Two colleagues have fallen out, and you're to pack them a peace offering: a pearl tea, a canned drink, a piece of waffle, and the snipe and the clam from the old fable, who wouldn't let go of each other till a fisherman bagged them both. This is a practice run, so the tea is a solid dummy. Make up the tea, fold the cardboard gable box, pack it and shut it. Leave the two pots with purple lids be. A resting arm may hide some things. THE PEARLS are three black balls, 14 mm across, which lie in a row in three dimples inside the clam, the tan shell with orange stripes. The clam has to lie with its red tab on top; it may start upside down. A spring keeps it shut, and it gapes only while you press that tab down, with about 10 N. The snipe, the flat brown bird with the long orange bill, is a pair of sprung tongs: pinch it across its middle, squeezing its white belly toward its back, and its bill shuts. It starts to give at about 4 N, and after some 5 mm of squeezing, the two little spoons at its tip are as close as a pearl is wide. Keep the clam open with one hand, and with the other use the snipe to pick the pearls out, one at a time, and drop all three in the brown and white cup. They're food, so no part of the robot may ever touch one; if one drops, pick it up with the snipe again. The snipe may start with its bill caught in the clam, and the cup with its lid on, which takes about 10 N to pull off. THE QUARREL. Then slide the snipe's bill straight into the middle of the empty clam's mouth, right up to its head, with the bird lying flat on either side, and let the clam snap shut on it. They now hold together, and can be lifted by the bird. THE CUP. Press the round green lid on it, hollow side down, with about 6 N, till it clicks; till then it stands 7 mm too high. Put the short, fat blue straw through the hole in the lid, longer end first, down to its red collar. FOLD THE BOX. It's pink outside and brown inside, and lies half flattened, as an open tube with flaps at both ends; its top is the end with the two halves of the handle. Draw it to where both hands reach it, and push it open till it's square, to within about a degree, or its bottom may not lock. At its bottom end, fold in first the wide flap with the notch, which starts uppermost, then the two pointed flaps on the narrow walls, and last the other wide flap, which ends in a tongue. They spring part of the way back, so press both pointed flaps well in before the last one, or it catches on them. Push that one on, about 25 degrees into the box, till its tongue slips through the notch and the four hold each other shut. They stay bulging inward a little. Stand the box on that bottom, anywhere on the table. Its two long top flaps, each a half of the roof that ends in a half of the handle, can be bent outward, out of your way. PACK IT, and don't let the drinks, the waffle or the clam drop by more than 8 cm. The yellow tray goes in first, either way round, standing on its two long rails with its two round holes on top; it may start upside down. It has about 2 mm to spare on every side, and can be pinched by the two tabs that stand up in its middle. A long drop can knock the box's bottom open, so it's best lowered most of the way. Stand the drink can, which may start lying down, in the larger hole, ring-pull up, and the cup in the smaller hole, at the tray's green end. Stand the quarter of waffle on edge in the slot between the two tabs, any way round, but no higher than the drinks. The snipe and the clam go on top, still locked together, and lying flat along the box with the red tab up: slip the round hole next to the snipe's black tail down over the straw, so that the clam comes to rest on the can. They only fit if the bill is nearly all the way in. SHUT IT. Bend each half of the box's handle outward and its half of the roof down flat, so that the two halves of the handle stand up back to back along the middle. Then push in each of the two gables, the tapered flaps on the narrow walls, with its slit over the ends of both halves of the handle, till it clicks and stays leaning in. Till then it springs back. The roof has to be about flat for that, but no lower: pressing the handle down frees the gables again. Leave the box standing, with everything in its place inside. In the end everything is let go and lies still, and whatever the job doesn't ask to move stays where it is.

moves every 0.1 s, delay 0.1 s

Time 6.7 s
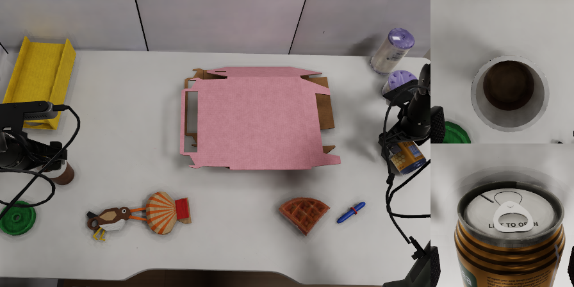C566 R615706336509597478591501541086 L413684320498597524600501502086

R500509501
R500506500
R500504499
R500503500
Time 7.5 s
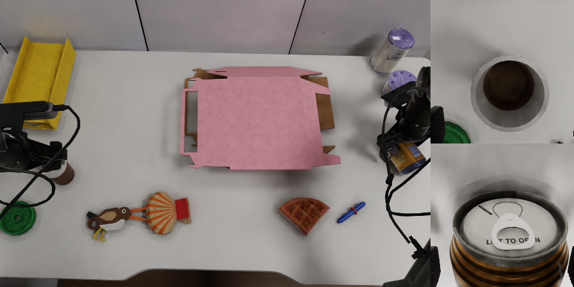C566 R615708337509597479591501542086 L413684320498597524600501502086

R500501500500500500467
R500501500500500500480
R500501500501500500489
R500501501501500500489
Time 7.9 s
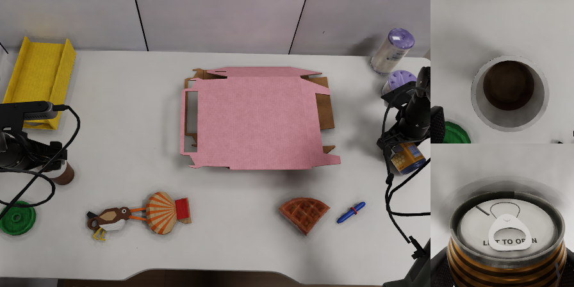C566 R615708337509597479591501542064 L413684320498597524600501502086

R500501500500500500489
R499485501502500500490
R497469502504499499490
R486464510509497500490
R475462518513496500490
R468467522514495501490
R463473524516494501490
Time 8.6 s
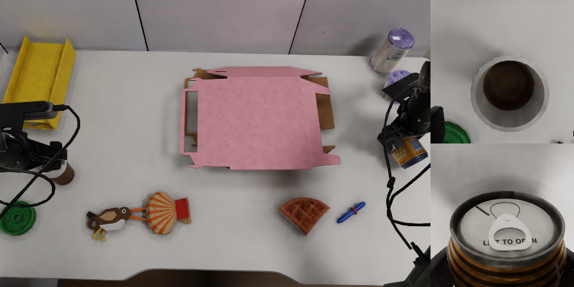C566 R613702338510598485590498543064 L413684320498597524600501502086

R462475525517494502490
R461475525518494502490
R472479520514496502490
R471478519514496502490
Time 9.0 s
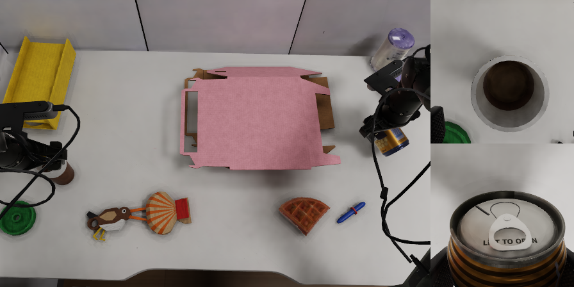C566 R600697345508600501586493550064 L413684320498597524600501502086

R467476518515496503490
R462472520517495503490
R470475517514496503490
R469474517514496504490
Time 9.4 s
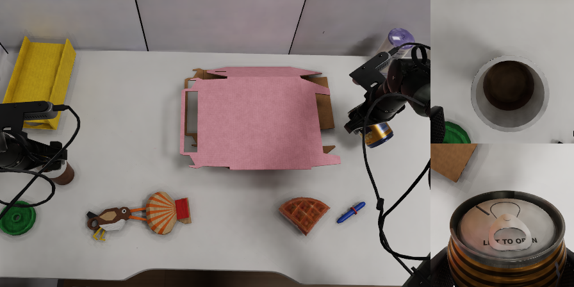C566 R590693349505599512584489553064 L413684320498597524600501502086

R466472515515496504490
R461469516517496505490
R469473514515497504490
R468471513515497505490
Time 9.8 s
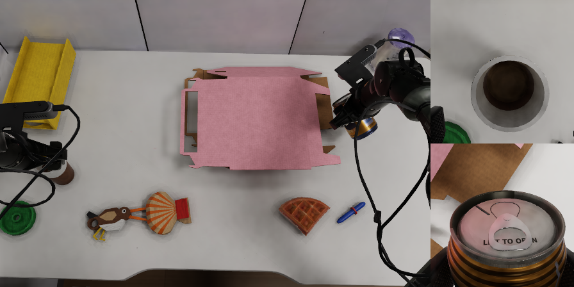C566 R580689352501597523582486556064 L413684320498597524600501502086

R466469511516496506490
R461465511517496507490
R469469511515497506490
R468468509515497507490
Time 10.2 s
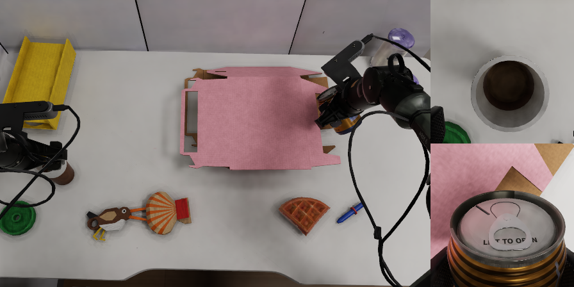C566 R570685353495594534580484558064 L413684320498597524600501502086

R465467507515497508490
R460463506517496509490
R468467507514497507490
R467467507515497508490
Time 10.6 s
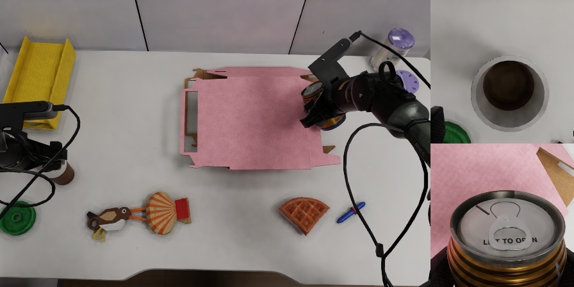C566 R562681353489590541579483559064 L413684320498597524600501502086

R464467506515497509490
R457464506517496511490
R467467507514498509490
R466467506514498509490
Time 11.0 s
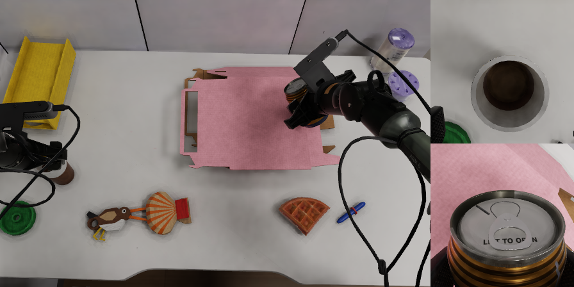C566 R550676353480584550577482561064 L413684320498597524600501502086

R463467505514497510490
R456465504516496511490
R466468505514498509490
R465468505513498510490
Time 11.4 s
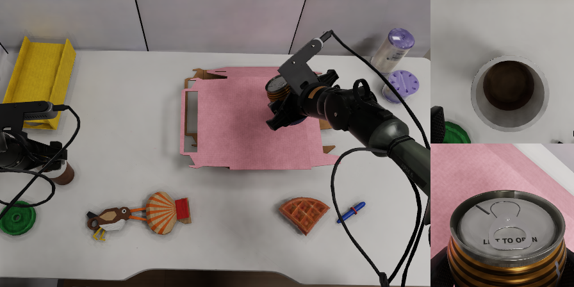C566 R539673352472579555576483563064 L413684320498597524600501502086

R462468505513497511490
R455467504515496512490
R465470505513497510490
R465473504512497510490
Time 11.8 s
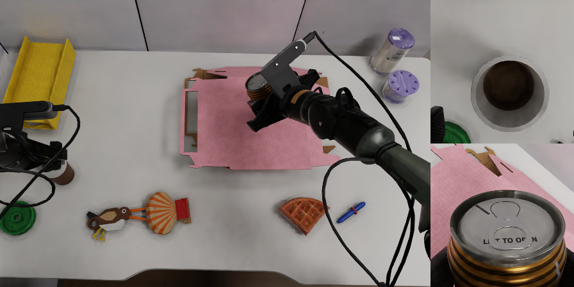C566 R530670352465573559575484564064 L413684320498597524600501502086

R461476503511497511490
R455477502512497512490
R464478503511498510490
R464479503510498510490
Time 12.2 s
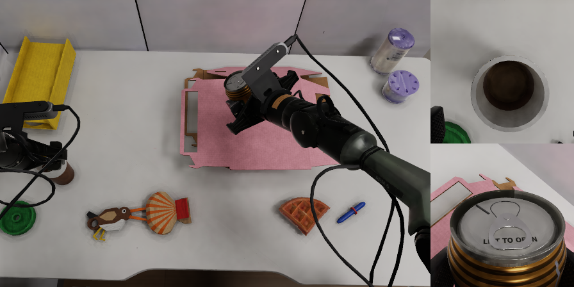C566 R516668351456565562573486566064 L413684320498597524600501502086

R461480503510498511490
R454480502511498512490
R450480502511497513490
R450478503511498513490
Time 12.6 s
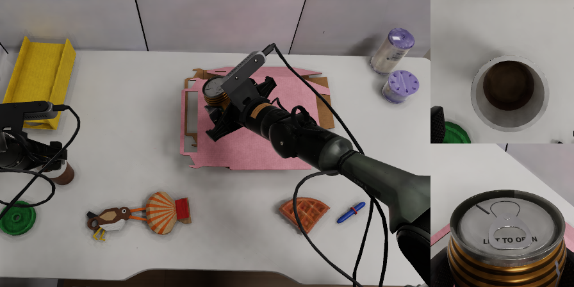C566 R507670349451560563572487568064 L413684320498597524600501502086

R450478503511498514490
R464475504510499511490
R464477504509499511490
R461479503509499511490
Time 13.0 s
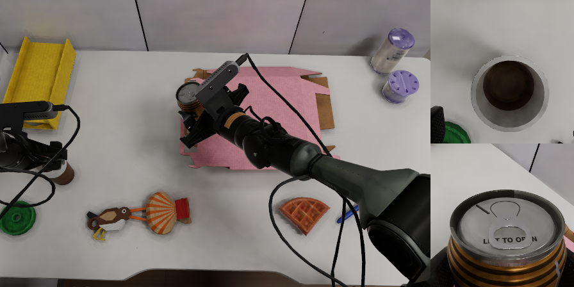C566 R492673347444554563570490571064 L413684320498597524600501502086

R454481502510498513490
R465479503509499511490
R466481500508499511490
R463482497508498511490
